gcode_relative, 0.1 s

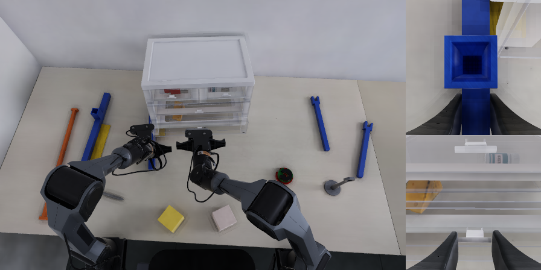R 404 24 96, 88 10 -47, 11 -99 0, 29. L 349 202 27, 36 4 -93, 12 -99 0, 22. Camera 10 -6 937, 41 2 -91, 5 -100 0

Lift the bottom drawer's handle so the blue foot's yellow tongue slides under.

T1 G91 G1 X-0.1 Y-0.4 Z-6.1 A-0.1 B-0.3 C0.0 S0.0
T2 G91 G1 X0.0 Y0.0 Z0.0 A0.0 B0.0 C0.0 S0.0
